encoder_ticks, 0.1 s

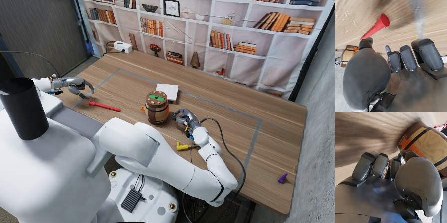R joints -39 -60 -54 -90 17 21 2, 496 -94 56, -11 81 -57, -98 2 21, 0, tips -50 -162 223, -52 -167 225, -28 -136 138, -7 -141 132, 7 -152 120. L joints 95 68 -14 -80 7 -41 2, 404 414 79, 7 -49 -87, 98 17 -1, 42, tips -69 141 222, -68 194 222, -32 148 125, -15 158 120, 5 162 111. Camera -231 -439 965, 60 31 -73, 46 -89 0
1603,1369,1433,1028,2239,2287,2066,0,-50,-162,223,-52,-167,225,-28,-136,138,-7,-141,132,7,-152,120,3132,2824,1894,1136,2131,1577,2072,42,-69,141,222,-68,194,222,-32,148,125,-15,158,120,5,162,111

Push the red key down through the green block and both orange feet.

1603,1369,1433,1028,2239,2287,2066,0,-50,-162,223,-53,-167,225,-28,-136,138,-7,-141,132,7,-152,120,3121,2822,1904,1162,2145,1559,2081,46,-69,141,222,-68,194,222,-32,148,126,-15,158,120,5,162,111
